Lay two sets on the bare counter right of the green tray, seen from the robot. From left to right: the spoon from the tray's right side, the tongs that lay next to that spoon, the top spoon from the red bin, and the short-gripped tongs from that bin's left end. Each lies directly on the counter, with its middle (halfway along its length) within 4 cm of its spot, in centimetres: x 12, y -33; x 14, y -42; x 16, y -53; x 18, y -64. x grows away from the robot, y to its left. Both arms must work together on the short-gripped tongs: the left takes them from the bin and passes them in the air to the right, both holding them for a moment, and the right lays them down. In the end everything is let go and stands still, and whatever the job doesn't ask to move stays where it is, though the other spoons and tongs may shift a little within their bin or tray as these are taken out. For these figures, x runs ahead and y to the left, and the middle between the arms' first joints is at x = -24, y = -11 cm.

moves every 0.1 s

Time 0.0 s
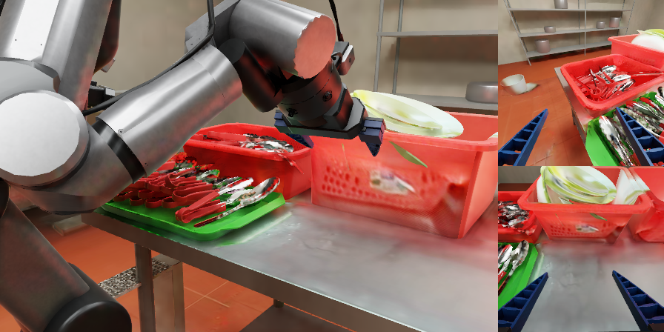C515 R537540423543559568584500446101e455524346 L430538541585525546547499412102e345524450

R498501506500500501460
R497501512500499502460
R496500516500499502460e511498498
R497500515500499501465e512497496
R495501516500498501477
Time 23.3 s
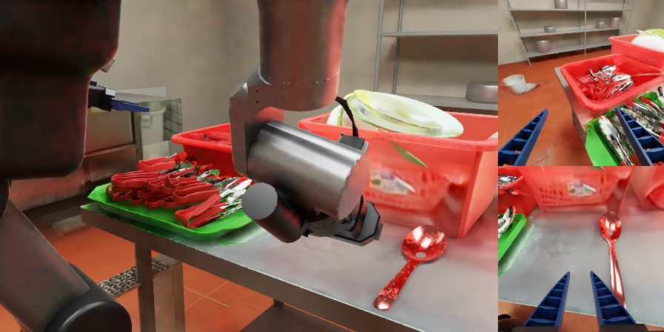C515 R535570405535558573587508452032e502466332 L430538541585525546547499412102e345524450

R490497513498500501500
R490497512498500501500
R489497512498500502500
R490498512
R492498511499500501500
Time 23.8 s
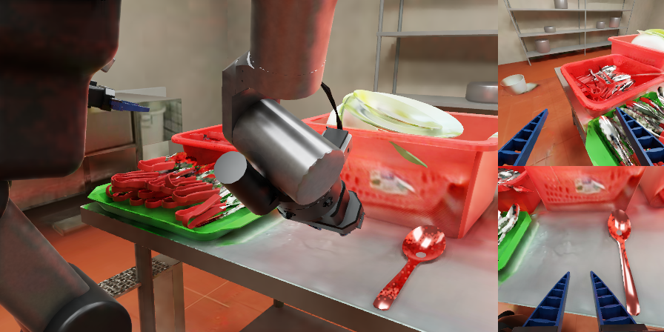C515 R531569410535562570587507451032e502465332 L430538541585525546547499412102e345524450

R492497512499500501500
R491496514498500501500
R490496515
R490496515499500501500
R490497513498501501500
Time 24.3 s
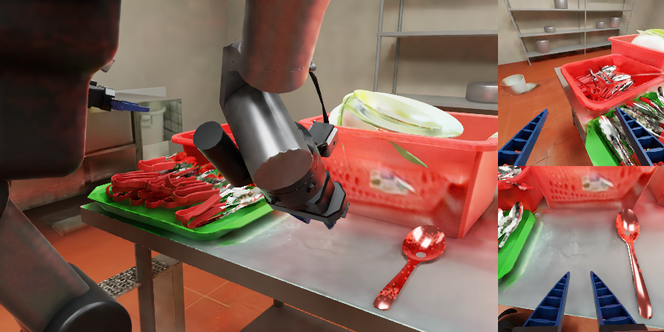C515 R527568416535565567586506450032e503466333 L430538541585525546547499412102e345524450

R490496515499500501500
R489496515499500502500
R492497511
R491496512499500501500
R490497512
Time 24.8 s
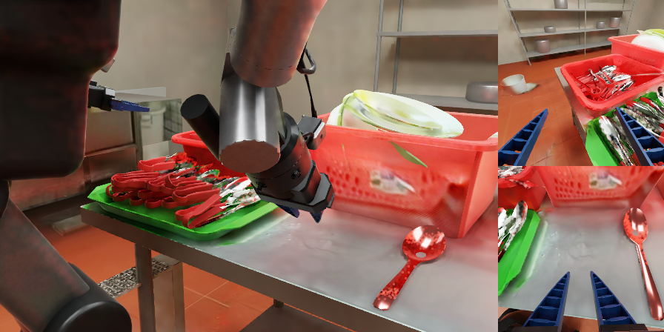C515 R523568421534568565586506449032e505468334 L430538541585525546547499412102e345524450

R489496516499500501500
R490497514498501501500
R489496515499500501500
R489497515499500501500
R490497514498500501500
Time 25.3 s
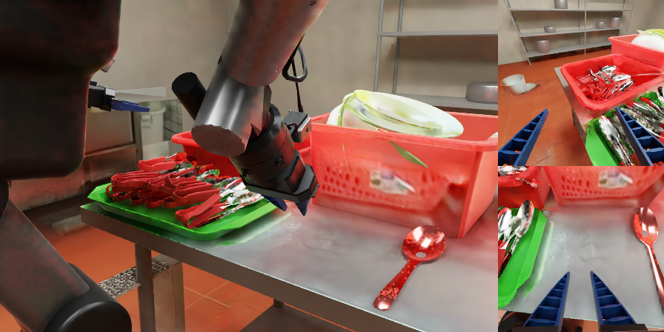C515 R518567426534571561585505448032e506472337 L430538541585525546547499412102e345524450

R491496512
R491497512499500501500
R490499512498501502500
R488497515499501502500
R488497514499501501500
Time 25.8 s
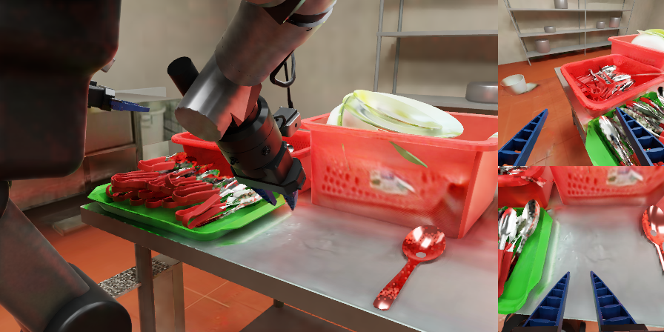C515 R514567432533574558584504446032e508477340 L430538541585525546547499412102e345524450

R488497514498500501500
R488497514498500501500
R489497515498501501500e500520509
R490498511
R490497512500500501500
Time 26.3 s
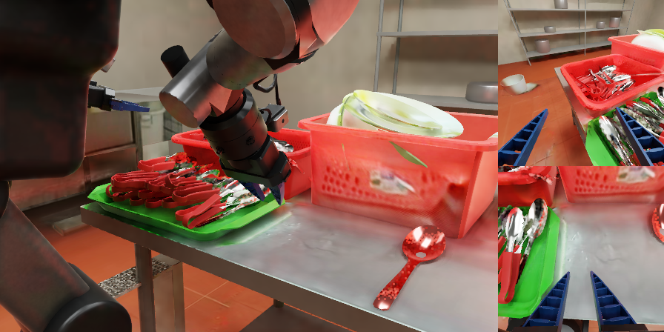C515 R509566437533577554583503444032e508486344 L430538541585525546547499412102e345524450

R490499511498501501500
R488498513498501501500
R487498514498501501500
R487498514498501501500
R487498514498500501500
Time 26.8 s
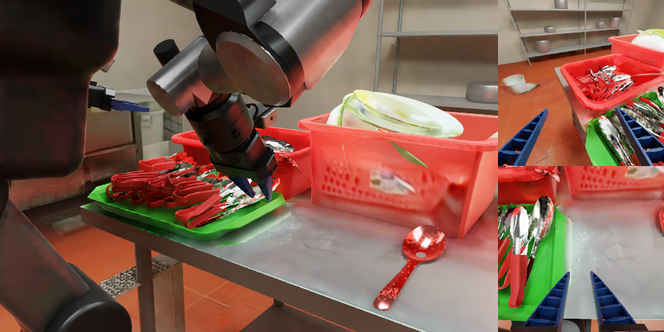C515 R504566442534580549581501442032e509496351 L430538541585525546547499412102e345524450

R487498513498500501500
R490499511
R490499511499501501500
R490500510497502501500
R488499513497501501500
